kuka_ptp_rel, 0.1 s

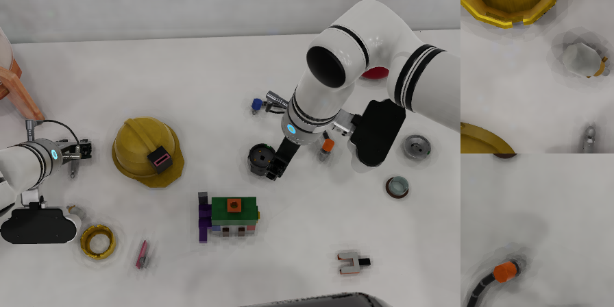R joints 69 102 -138 -41 77 64 165, 416 -96 49, 9 12 -99, -80 60 0, 35. L joints -49 -90 159 54 -42 -22 119, 503 236 15, 56 -8 -82, 12 99 -1, 28. Camera 98 21 775, 43 -5 -90, -12 -99 0

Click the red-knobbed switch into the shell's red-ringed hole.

R: PTP_REL {A1 0.34, A2 0.61, A3 0.08, A4 1.65, A5 0.31, A6 0.35, A7 -1.53}
R: GRIP(35.5)
L: PTP_REL {A1 0.12, A2 -0.04, A3 -0.01, A4 -0.06, A5 0.07, A6 0.03, A7 0.01}
L: GRIP(28.3)
